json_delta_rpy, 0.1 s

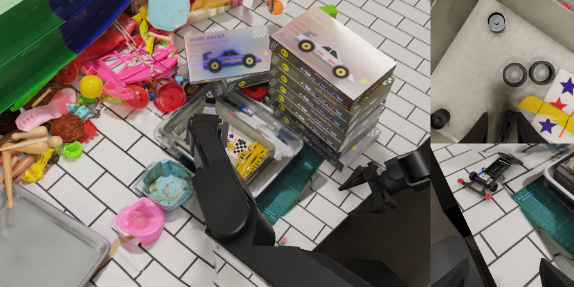R 263 -78 108, 41 71 -57, 87 -50 0, 59. L 634 18 30, 25 -25 -93, -75 -67 -2, 24. Camera 122 459 1151, 38 -34 -86, -67 -74 0

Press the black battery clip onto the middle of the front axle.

{"right": {"grip": 0.60}, "left": {"position": {"x": -0.1, "y": 0.1, "z": -0.6}, "grip": 0.26}}
